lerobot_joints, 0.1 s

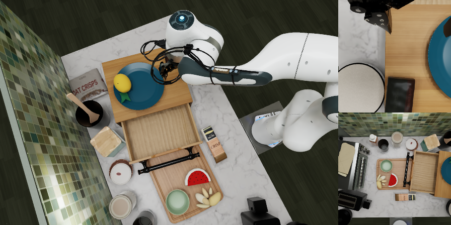R joints -45 -1 -3 -117 1 117 50, 375 -400 238, 5 3 -100, 99 -15 5, 89. Camera 551 -66 1127, -9 -21 -97, -92 39 1
{"j1.pos": -44.5, "j2.pos": -1.4, "j3.pos": -2.9, "j4.pos": -117.1, "j5.pos": 0.6, "j6.pos": 116.6, "j7.pos": 50.2, "grip.pos": 100}

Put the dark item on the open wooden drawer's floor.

{"j1.pos": -53.2, "j2.pos": 12.3, "j3.pos": -2.5, "j4.pos": -102.3, "j5.pos": -1.8, "j6.pos": 114.7, "j7.pos": 46.0, "grip.pos": 100}
